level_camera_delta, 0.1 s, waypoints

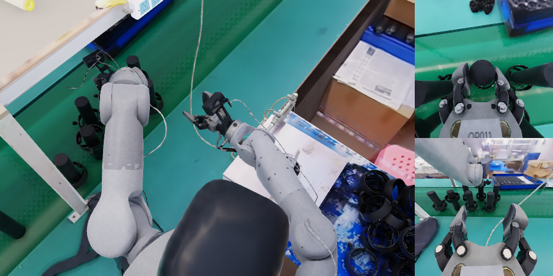R -45 889 659, -78 -3 63, 63 0 78, 83. L -394 1017 870, -58 57 58, 71 1 71, 52. Camera 1164, 0 86 51, 100 0 0

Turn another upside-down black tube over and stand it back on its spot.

R506507501499500498501 L499499501501500500459
